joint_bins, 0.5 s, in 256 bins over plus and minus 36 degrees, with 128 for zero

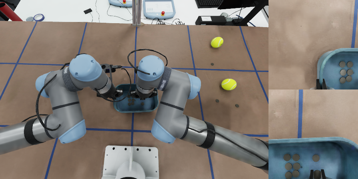R joints 24 -50 93 -90 107 70, 379 -56 53, 0 -1 -100, 4 -100 1, 18. L joints -26 -123 -100 -97 -109 -78, 372 99 68, 1 -11 -99, 7 -99 11, 7. Camera 199 -14 647, 36 1 -93, 3 -100 0

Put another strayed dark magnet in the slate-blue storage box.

126 127 117 140 127 129 11 128 128 128 128 128 128 0
